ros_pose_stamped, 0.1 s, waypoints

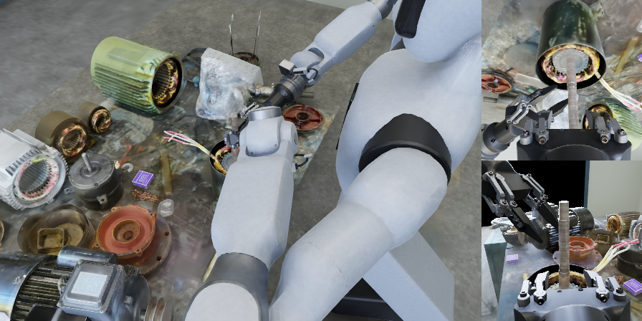R 366 -50 220, 35 88 -31, 93 -37 2, 56. L 353 -9 279, 45 -60 -67, 80 60 -1, 54. Camera 100 603 935, 25 -61 -75, -93 -38 0
right_pose: {position: {x: 0.3664, y: -0.0503, z: 0.2205}, orientation: {x: -0.666, y: -0.460, z: -0.489, w: 0.324}}
right_gripper: {position: 0.0555}
left_pose: {position: {x: 0.3535, y: -0.0090, z: 0.2791}, orientation: {x: 0.406, y: 0.818, z: -0.184, w: 0.364}}
left_gripper: {position: 0.0545}

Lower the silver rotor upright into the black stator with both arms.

right_pose: {position: {x: 0.3407, y: -0.1054, z: 0.2356}, orientation: {x: -0.679, y: -0.458, z: -0.474, w: 0.323}}
left_pose: {position: {x: 0.3493, y: 0.0463, z: 0.3122}, orientation: {x: 0.491, y: 0.770, z: -0.218, w: 0.345}}
left_gripper: {position: 0.0565}
